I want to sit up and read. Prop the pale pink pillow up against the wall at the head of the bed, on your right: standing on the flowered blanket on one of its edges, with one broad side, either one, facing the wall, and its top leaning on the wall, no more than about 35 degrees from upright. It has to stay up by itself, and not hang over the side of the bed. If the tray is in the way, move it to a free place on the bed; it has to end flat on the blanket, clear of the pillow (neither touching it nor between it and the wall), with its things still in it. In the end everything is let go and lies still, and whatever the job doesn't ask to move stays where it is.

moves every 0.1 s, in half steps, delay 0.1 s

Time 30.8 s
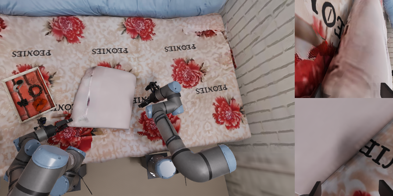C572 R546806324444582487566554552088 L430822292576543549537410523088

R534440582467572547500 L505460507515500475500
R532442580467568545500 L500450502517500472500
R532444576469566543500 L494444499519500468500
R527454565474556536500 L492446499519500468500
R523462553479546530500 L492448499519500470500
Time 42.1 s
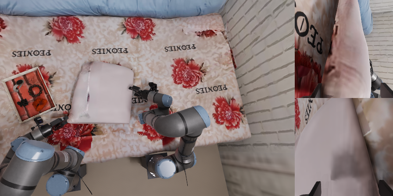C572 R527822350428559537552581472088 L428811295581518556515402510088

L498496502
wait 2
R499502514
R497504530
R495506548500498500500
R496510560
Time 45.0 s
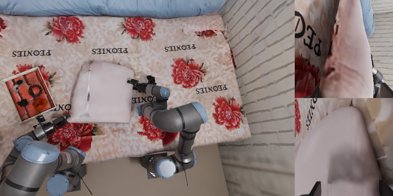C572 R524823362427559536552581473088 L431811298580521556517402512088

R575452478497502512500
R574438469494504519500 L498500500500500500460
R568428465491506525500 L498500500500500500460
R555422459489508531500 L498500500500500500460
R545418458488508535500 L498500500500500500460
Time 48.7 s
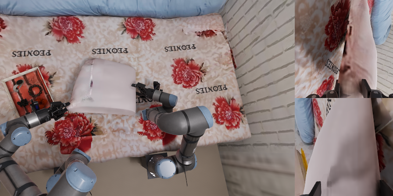C572 R525807350416540536527590465088 L434778309579537549509414550037

R462514496500498498500 L497516494498500496490
R472512497500498496500 L493532487499498492490
R482508496501496494500 L490556479500496484490
R488508497503496492500 L489576471500494478490
R492500497505496492500 L488590465505492474490
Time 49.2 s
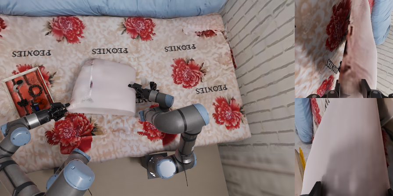C572 R521809349416541535529589465088 L433782307580534550505414550036

R494492497509498493500 L488598461507490473490
R492480497513498493500 L488600461511490469490
R490470497515500495500 L488600461513490469490
R488462495519500496500 L494596465521496488514
R485458492522500498500 L499592470527502507514
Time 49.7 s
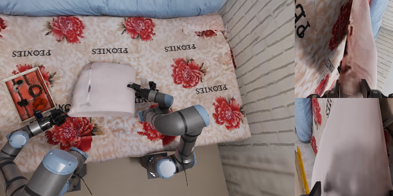C572 R520807349417542537532590470088 L430797302581519555490412546036

R481458486524500499500 L505592474529508529525
R480460482528502499500 L508594477529510545525
R476464475528502499500 L510600479524512555524
R477468471528502499500 L510602481520512560510
R477472469528502501500 L508600485514512562500
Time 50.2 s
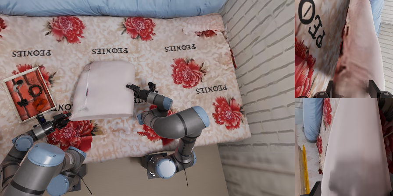C572 R517801347418538543533593482088 L431811298579527555509406532061

R477474467526502501500 L509596487508510561500
R477476467524500500500 L507574489503508551500
R500500500500500500500 L500500500500500500500
R500500500 L500500500500500500500
R504504504 L500488502499500492500
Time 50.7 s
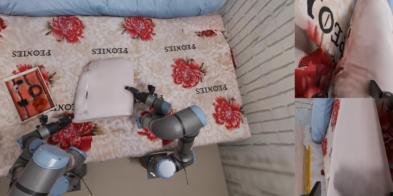C572 R516799345419534547533594489088 L432821297574541553530409529061

R509508513 L500494502
R507506511
R505504509
R504504504
hold
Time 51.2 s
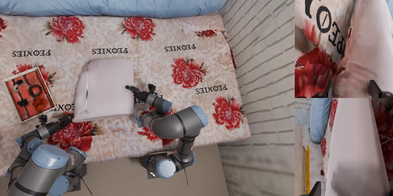C572 R517800346418535546533594487088 L431820297575540553528409529061

hold
hold
hold
L504502500502500502515
L506502503501502506515
R496496498504496500500 L510504503503502508515
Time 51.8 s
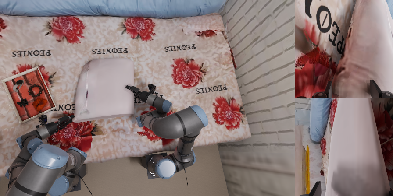C572 R518800346418535546533594487088 L432820297575540553529409529061

R494490495508494503500 L514506505503504510515
R495486493512492503500 L514506505503504512511
R495482491514490503500 L514506505503504512507
R495480491514488503500 L495502493503502510510
R495480491514488503500 L476498479501502506510
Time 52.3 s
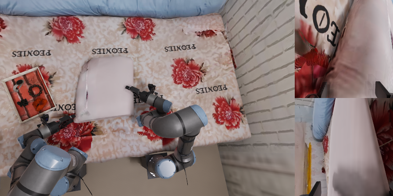C572 R517798345416532544532594493088 L433821298573543552534410527081

R497484494512490503500 L443480464502502504507
R498488496508494503500 L421462452502500502505
R498492498506496503460 L399422451
R500496500502498502460 L384386454
R500498500502500500460 L384366460
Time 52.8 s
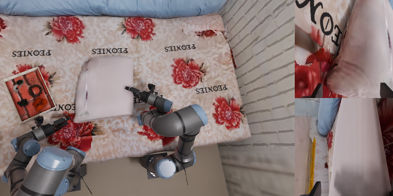C572 R516797345414529542531595498088 L423816292573544552535410527088

L385356464
R500498500500500500460 L405374470
R500498500500500500460 L422394476
R500498500500500500460 L448428482
R500498500500500500460 L469456489
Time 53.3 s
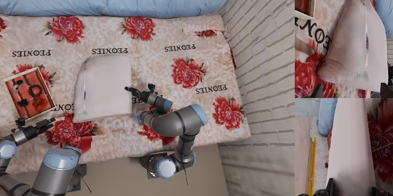C572 R516797345414529542531595498053 L408797288573544552535410526088

R500498500500500500460 L483476494
L492488497
L496494498
L498496500
hold
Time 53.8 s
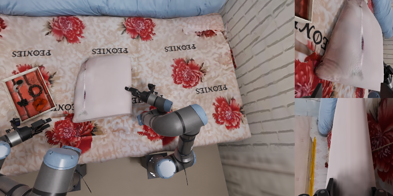C572 R516797344414529542531595498052 L406794287573544552535410526088

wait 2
R522486502501502494490
R542474504499502488490
R572446507498500478490
R593424510497500470490
R607400511496500461490
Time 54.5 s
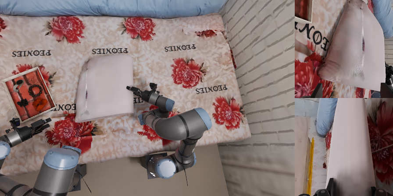C572 R521792346416534542536593498052 L406794287573544552536410526088

R616384510496500457490
R609370511495500451490
R603362513495500447490
R579360512496500443490
R557362512494498439490
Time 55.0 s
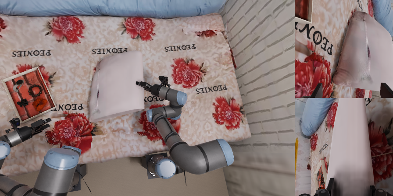C572 R537774348427554541558582496051 L406794287573544552536410526088

R517368510494498437490
R483374510494498437490
R441386510494498439490
R409398509496498441490
R403418508497500449533
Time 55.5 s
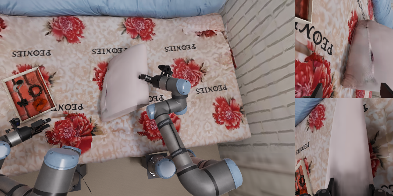C572 R535755351447575539580559495050 L406794287573544553536410526088

R405438506498500458533
R419456504499500468533
R433472503499500476533
R439482502498500482529
R441488502498500484513
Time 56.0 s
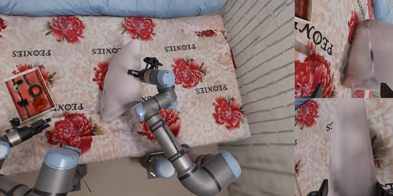C572 R523747351462584538590543495083 L406794287573544553536410526088

R423486502498498480500
R405482504499496474500
R381482506498494466500
R363482506496494459500
R353490521497494451500
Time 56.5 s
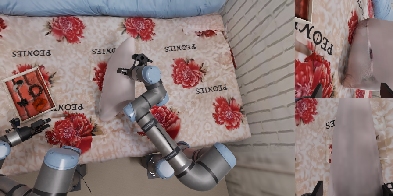C572 R510744352473589537595531496083 L406794287573544553536410526088

R350498535497496447500
R347504540498498445500
R347510540498498443500
R344514532500500446500
R343520522499500450500
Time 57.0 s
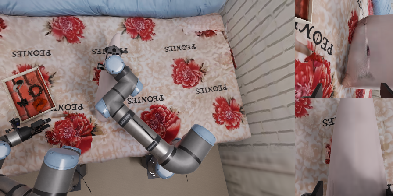C572 R487743357497594535600504497083 L406794287573544553536410526088

R362522514499500456500
R379522507500500464500
R415520503499500474500
R447516503500500484500
R470512501499500490500
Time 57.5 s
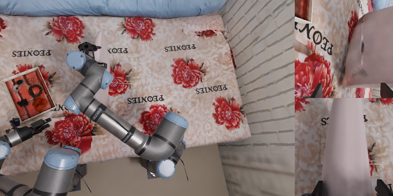C572 R469746359515592535599485497083 L406794287573544553536410526088

R486508501
R492508501
R496506502
R498506500
R498506500
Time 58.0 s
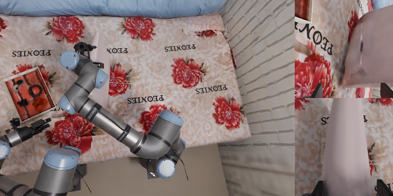C572 R467746359517592535598483498083 L406794287573544553536410526088

R498506500
R498506500
R500506500
R500506502
R500504502
R500504502
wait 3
R492502501499496506493
R482502500499492512493
R482502500499492512476
